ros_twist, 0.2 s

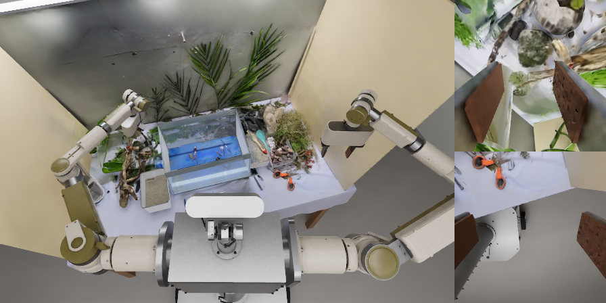R 392 -401 354, -3 0 -100, -3 -100 0, 84. L 641 477 142, 6 21 -98, -95 30 0, 40. Camera -148 -18 1255, 52 3 -85, 1 -100 -2

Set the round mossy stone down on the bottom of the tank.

right_twist: {linear: {x: 0.000, y: 0.000, z: 0.000}, angular: {x: 0.00, y: 0.00, z: 0.00}}
right_gripper: {position: 0.084}
left_twist: {linear: {x: 0.015, y: 0.045, z: -0.182}, angular: {x: 0.00, y: 0.01, z: 0.01}}
left_gripper: {position: 0.040}
